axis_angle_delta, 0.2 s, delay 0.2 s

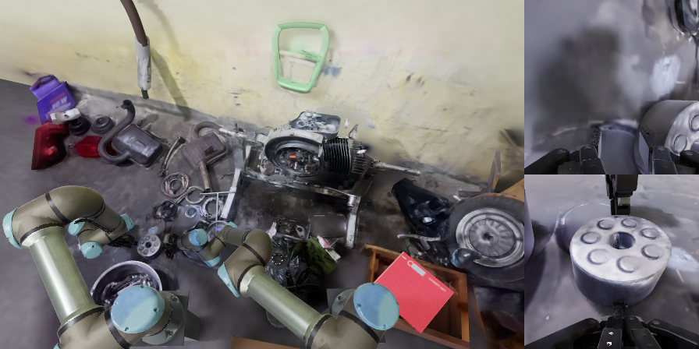R 374 478 15, 7 71 -71, 100 -9 0, 0. L 393 645 28, 4 -47 -88, 8 -88 47, 42. Camera -114 -8 1547, 52 -1 -85, -1 -100 0

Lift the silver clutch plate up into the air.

right gripper: 0.0
left position: -0.1 -0.2 -0.2; rotation: 0.97 0.13 -0.22 0.1; gripper: 4.2
